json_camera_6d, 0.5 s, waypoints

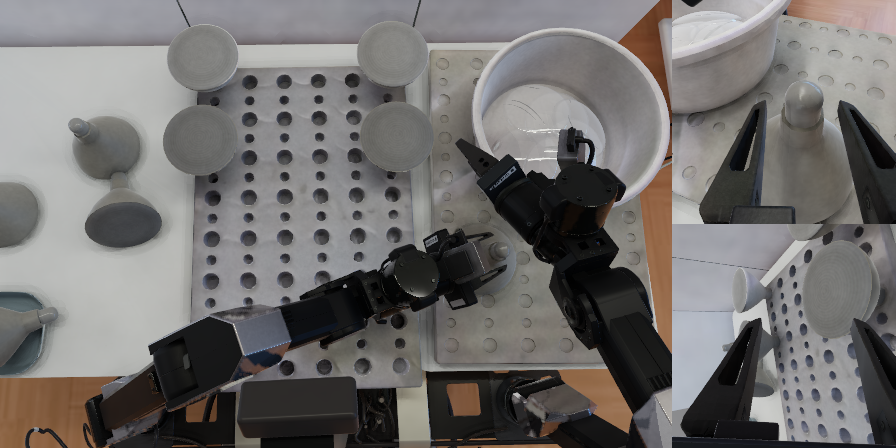R 178 -89 672, -47 -65 59, 51 34 79, 56. L 222 43 729, 90 -29 33, 36 92 -17, 46. Camera 868, 1 -20 -98
{"right": {"position": [0.178, -0.089, 0.672], "rotation": [0.716, -0.677, -0.171, 0.513, 0.344, 0.787], "gripper": 0.056}, "left": {"position": [0.222, 0.043, 0.729], "rotation": [0.254, -0.272, -0.928, 0.358, 0.918, -0.171], "gripper": 0.046}}

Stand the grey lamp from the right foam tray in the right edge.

{"right": {"position": [0.178, -0.089, 0.672], "rotation": [0.717, -0.676, -0.171, 0.512, 0.344, 0.787], "gripper": 0.057}, "left": {"position": [0.235, 0.038, 0.734], "rotation": [0.252, -0.280, -0.926, 0.358, 0.916, -0.179], "gripper": 0.046}}
